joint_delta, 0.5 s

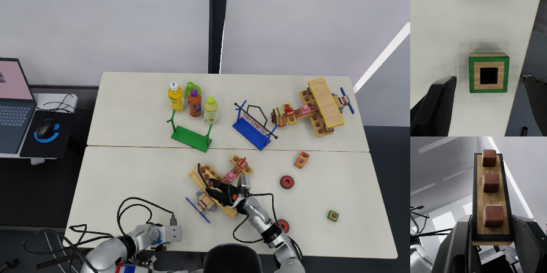R joints -33 -17 34 -2 71 -3 41, 268 54 265, 24 77 59, 92 2 -40, 31. L joints 49 116 18 -38 -39 23 -24, 138 210 39, 2 -18 -98, -99 -12 0, 53. Camera 41 49 1048, 44 2 -90, 2 -100 -2

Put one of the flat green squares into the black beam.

R500500500500500500500485 L602564534538468449574497
